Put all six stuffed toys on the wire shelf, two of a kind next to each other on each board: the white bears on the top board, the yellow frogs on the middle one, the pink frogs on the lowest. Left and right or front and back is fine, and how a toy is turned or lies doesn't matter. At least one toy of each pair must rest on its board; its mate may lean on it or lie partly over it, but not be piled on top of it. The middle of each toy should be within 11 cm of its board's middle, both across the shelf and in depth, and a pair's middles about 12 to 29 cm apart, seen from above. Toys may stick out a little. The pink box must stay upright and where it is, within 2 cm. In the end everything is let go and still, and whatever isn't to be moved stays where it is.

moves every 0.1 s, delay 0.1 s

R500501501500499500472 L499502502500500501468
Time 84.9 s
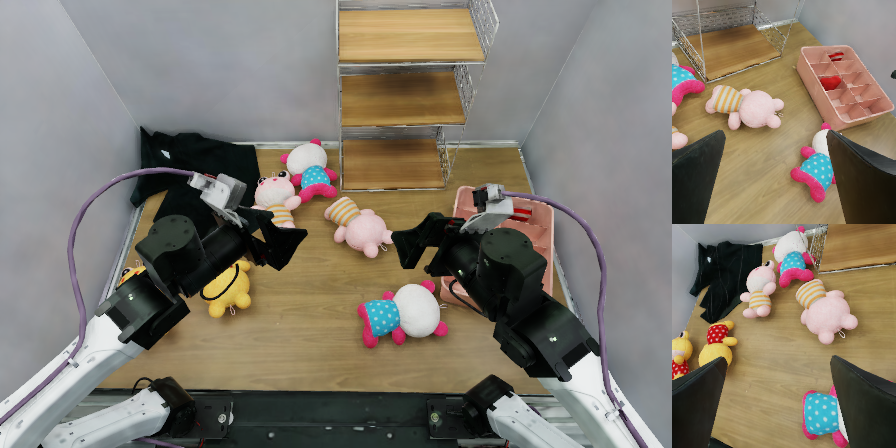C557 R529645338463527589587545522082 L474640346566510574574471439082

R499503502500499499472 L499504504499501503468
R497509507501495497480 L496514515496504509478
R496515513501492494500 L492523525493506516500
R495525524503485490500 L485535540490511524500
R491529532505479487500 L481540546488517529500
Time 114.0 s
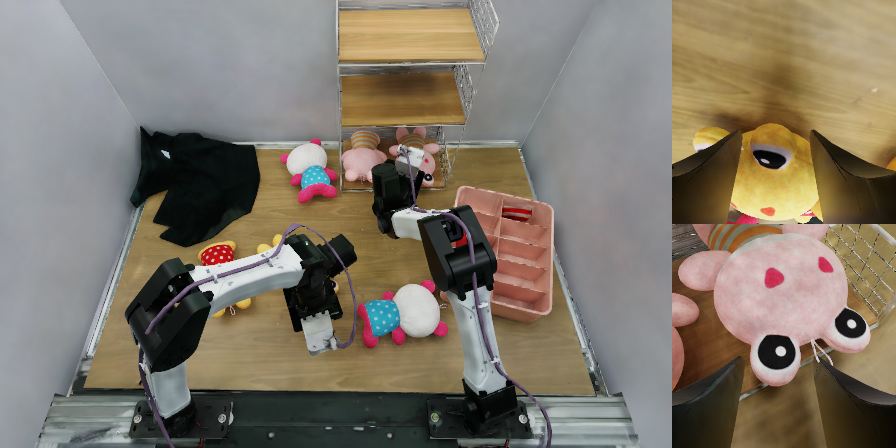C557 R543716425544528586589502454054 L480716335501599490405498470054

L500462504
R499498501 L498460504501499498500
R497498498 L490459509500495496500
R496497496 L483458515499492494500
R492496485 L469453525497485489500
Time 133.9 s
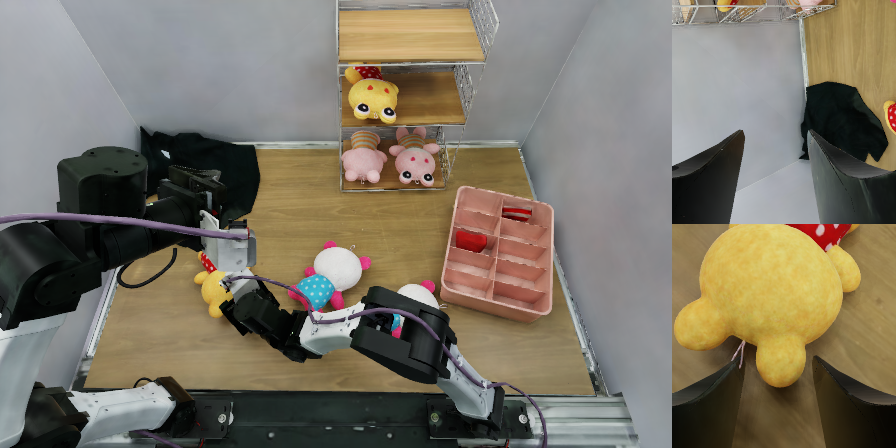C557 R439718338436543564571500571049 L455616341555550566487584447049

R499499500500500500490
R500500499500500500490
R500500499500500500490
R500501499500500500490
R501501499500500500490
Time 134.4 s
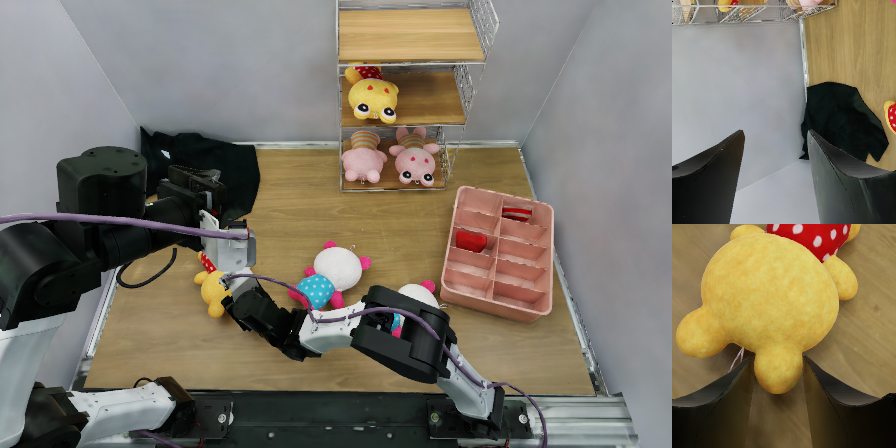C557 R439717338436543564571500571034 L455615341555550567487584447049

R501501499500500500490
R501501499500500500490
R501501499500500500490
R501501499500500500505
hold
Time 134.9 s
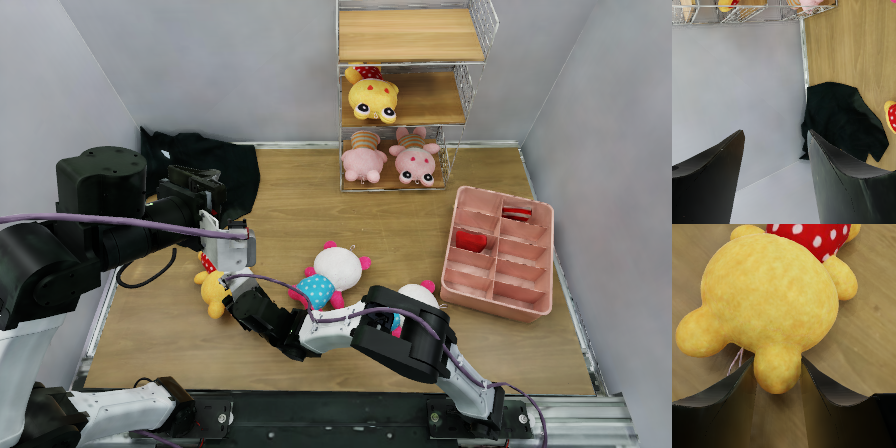C557 R439717338436543564571500571031 L455615341555550567487584447049

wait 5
R501502500
hold
R501502500
R501502499
hold
hold
hold
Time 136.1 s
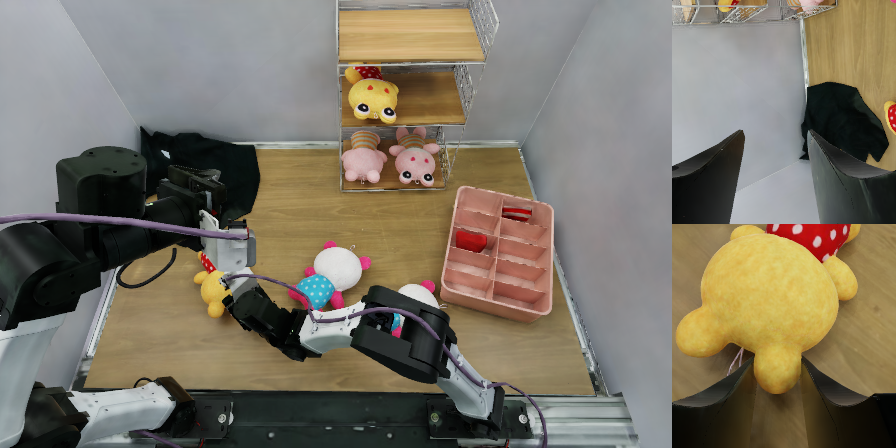C557 R439717338436542564571501571031 L455615341555550566487584447049

hold
R501498500500500499490
R501495500
R502483501
R504471501
R517452505501502499490
R529433508502504500490
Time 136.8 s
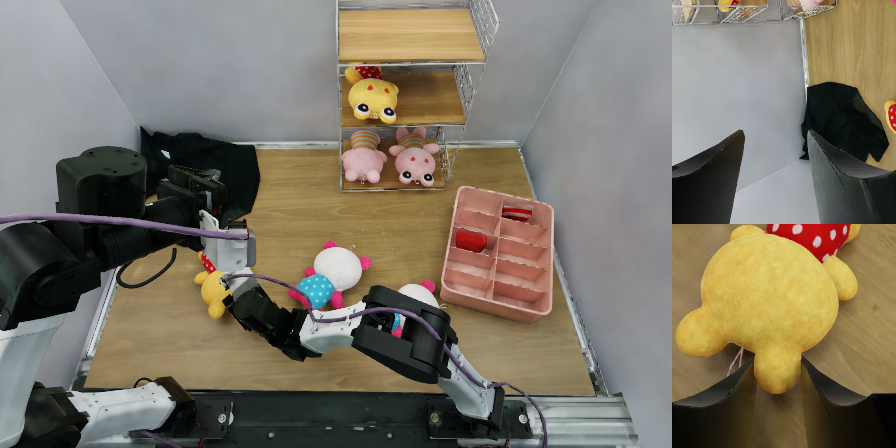C557 R440716337437544563571500571030 L455615341555550566487584447049

R547421515504506502490
R562420521506507503490
R573431524506508501490
R578442524506508499490
R578449521505508498490
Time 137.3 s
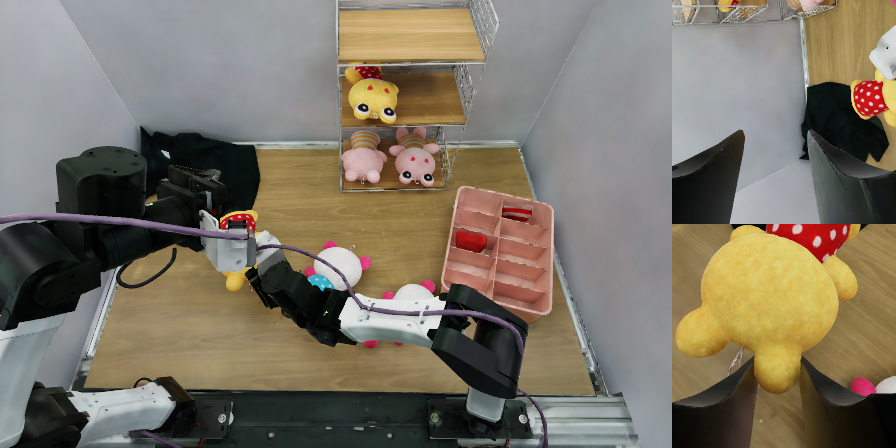C557 R461688345441536572577499564030 L455615341555550566487584447049

R578453518505506498490
R579455515505506498490
R579457514505505498490
R579459512505505498490
R578462511505504498490
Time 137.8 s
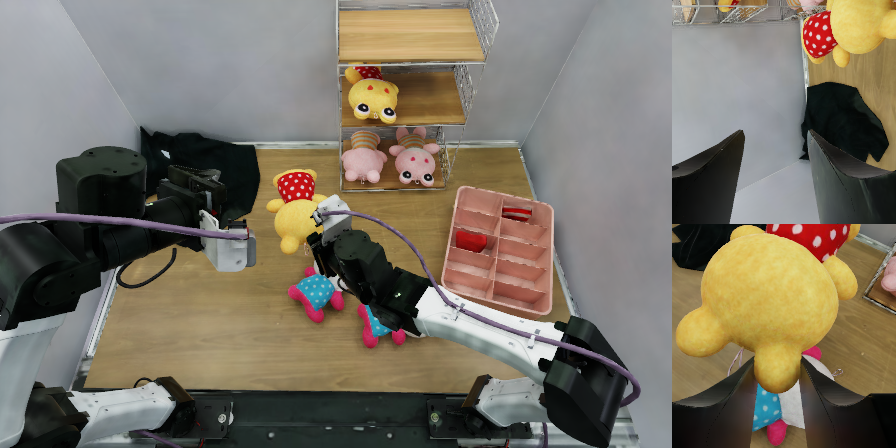C557 R493668353450528582585496553030 L455615341555550566487584447049

R578466511505504498490
R577469510505504497490
R573473511504504497490
R568475511503503497490
R556480513502502497490
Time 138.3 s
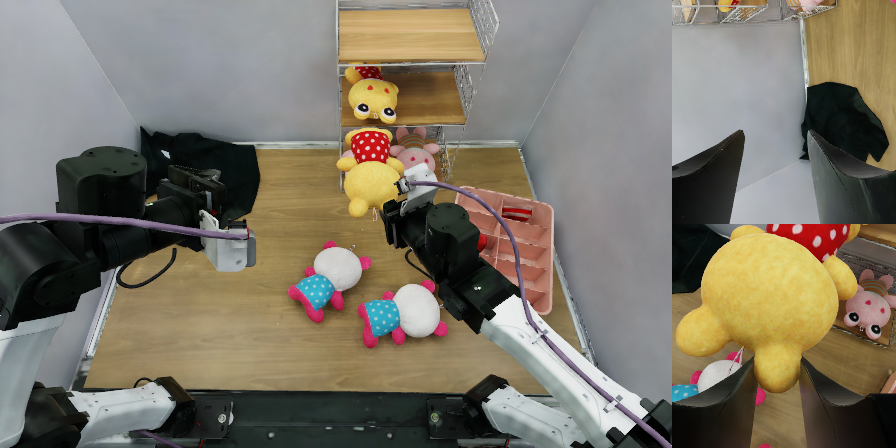C557 R527654361464521591592493538030 L455615341555550566487584447049

R547479516503501498490
R532477518504499499490
R525477522504498500490
R516481526504497500490
R512483528504497500490
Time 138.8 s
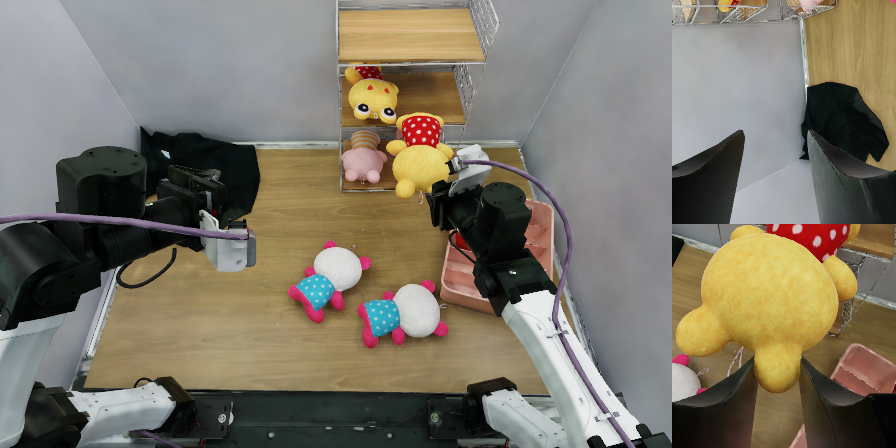C557 R545654369472523593595491530030 L455615341555550566487584447049

R507481530505497500490
R503476532507496501490
R502472536509496501490
R502472539509496501490
R503473544509497500490
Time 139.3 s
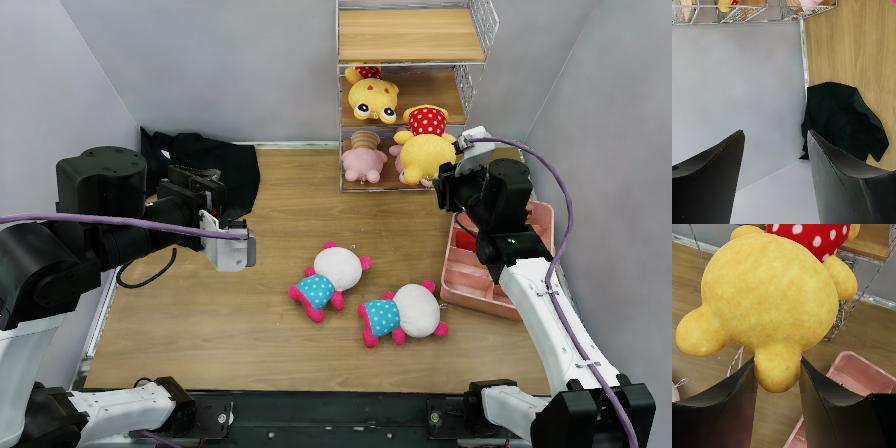C557 R549657381472526592595492531030 L455615341555550566487584447049

R504474549509497500490
R505474554509497500490
R507475557509497500490
R507475556508497500490
R506475554508497500490
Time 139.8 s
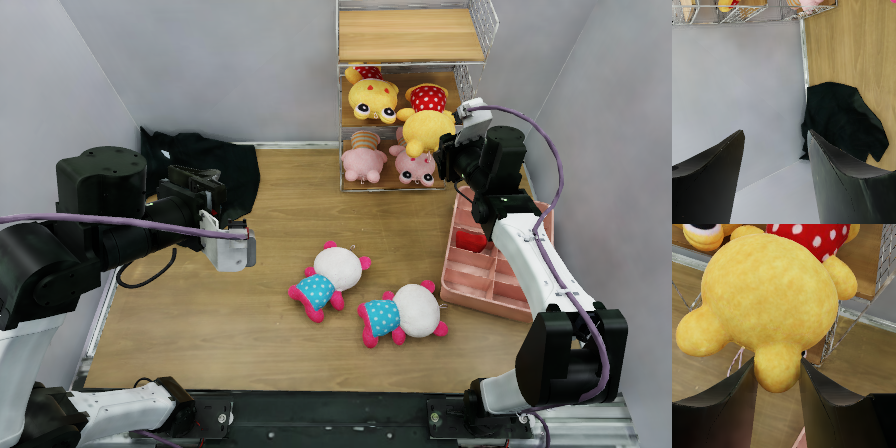C557 R553658401472526593595492531030 L455615341555550566487584447049

R505475548508497500490
R506478543507498500490
R508491534504499500490
R508495526503498500490
R507498516502498500490
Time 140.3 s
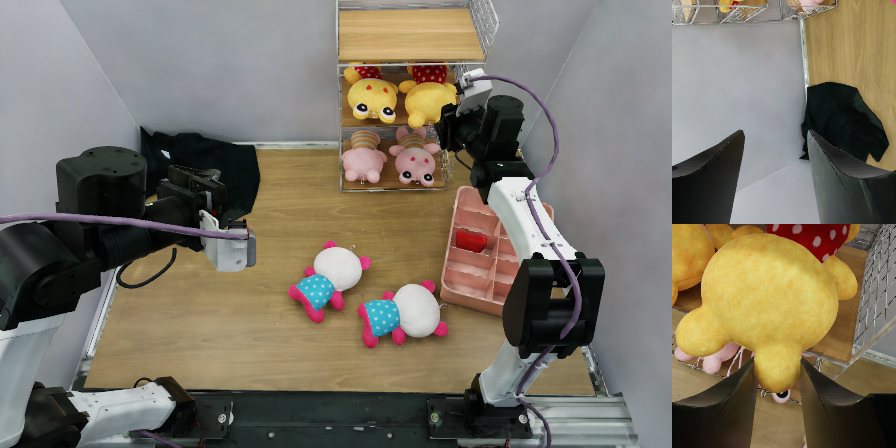C557 R555655418471520594594491531030 L455615341555550566487584447049

R507500512
R506500508
R505499507
R505498505
R504498504
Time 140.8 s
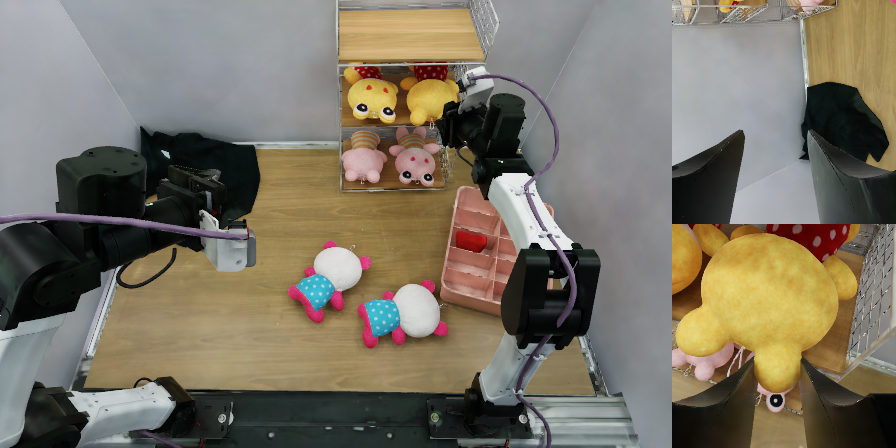C557 R556656420470519593594491532030 L455615341555550566487584447049

R504498503
R504498503
R504498503
R503498503
R502499501
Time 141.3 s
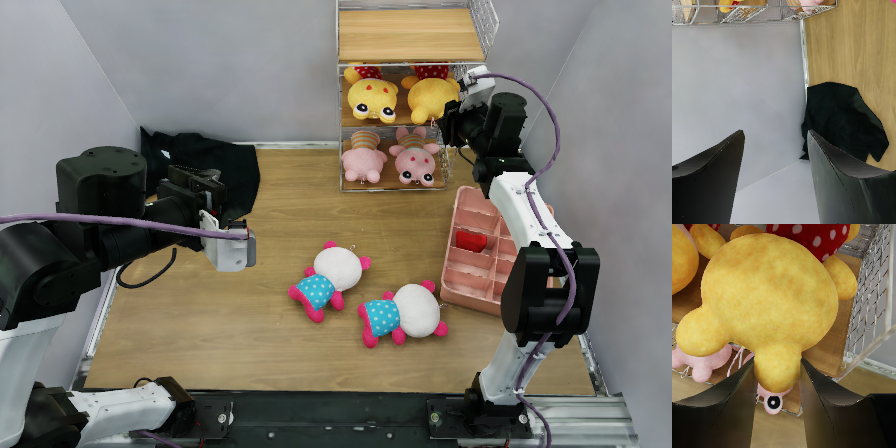C557 R557655421470518594594490532030 L455615341555550566487584447049

hold
R499499498
R499499499
R499499499
R499499499
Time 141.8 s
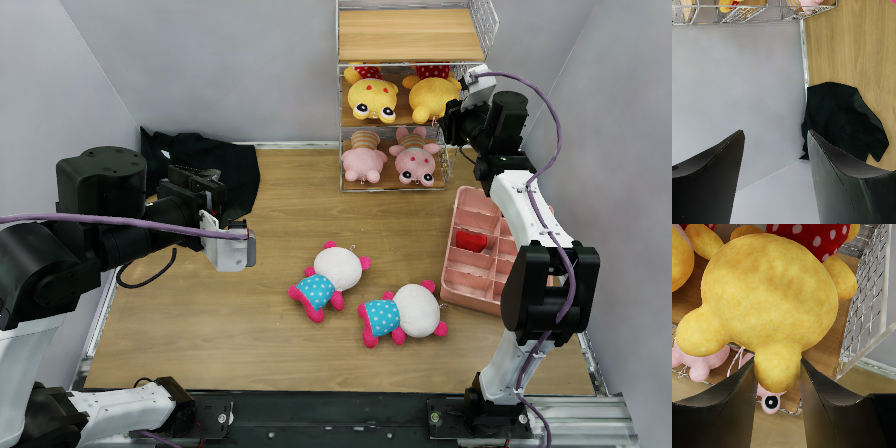C557 R558655421470519593594490532030 L455615341555550566487584447049

hold
R499499499
R499499499
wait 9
R499499499501500500525
R499499499501500500525
R499499499501500500520
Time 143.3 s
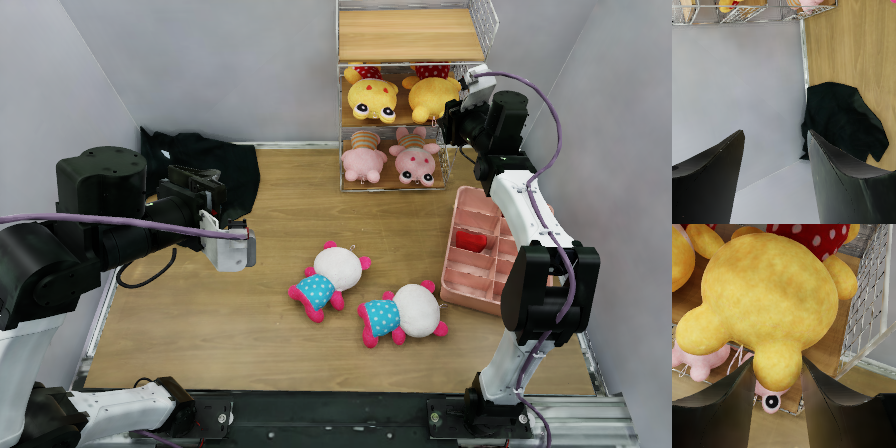C557 R557656421469519593594490533053 L455615341555550566487584447049

hold
hold
hold
hold
R501499497
R502498495
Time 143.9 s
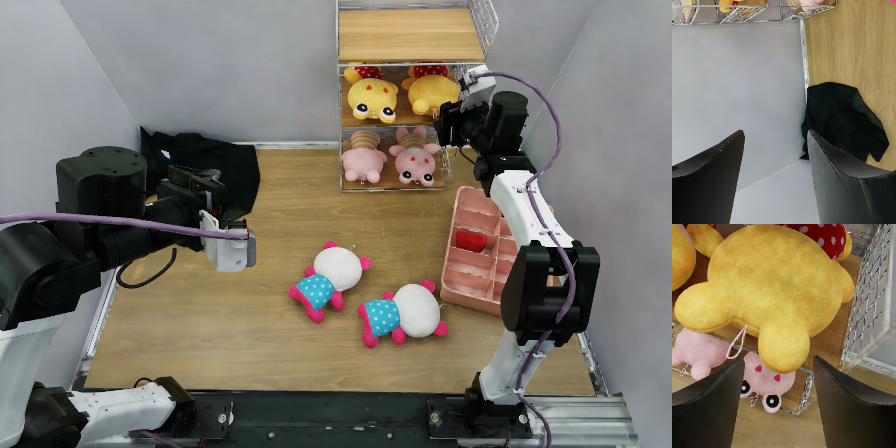C557 R557657420469520593594491533053 L455615341555550566487584447049

R506493482
R510488471
R511486455502496498500
R509484447501492497500
R494500446498479494500
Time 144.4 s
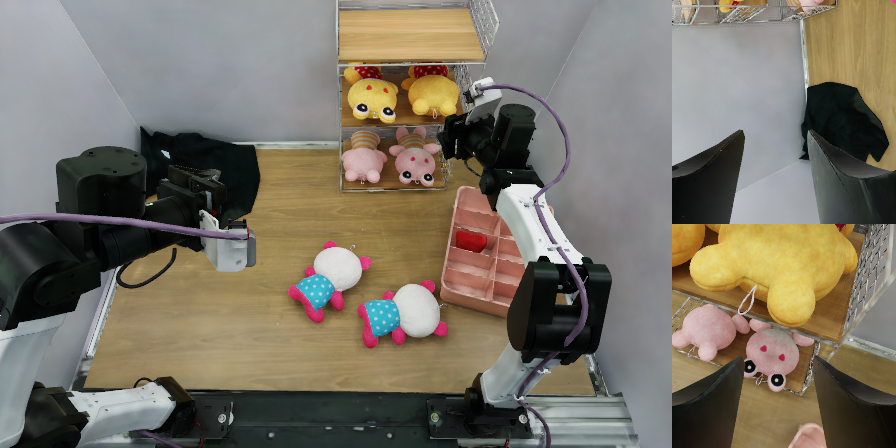C557 R560655408468520593593491534053 L455615341555550566487584447049

R479519447493467492500
R462544450488456490500
R453563450484451490500
R445573447484448491500
R441577445484446492500
